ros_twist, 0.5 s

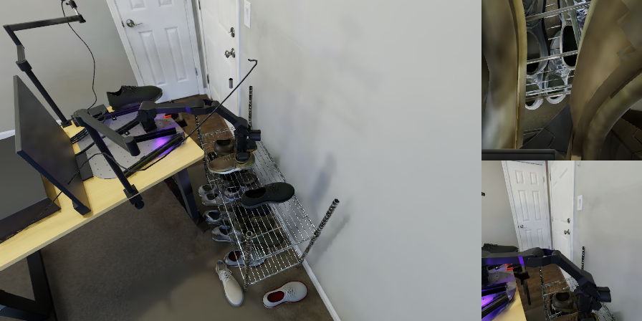R 387 -300 -223, 1 9 -100, -53 -84 -8, 7. Camera -214 -1031 818, 42 50 -76, 77 -64 0

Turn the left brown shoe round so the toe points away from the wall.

twist: {linear: {x: 0.000, y: 0.000, z: -0.001}, angular: {x: 0.01, y: -0.01, z: 0.00}}
gripper: {position: 0.034}
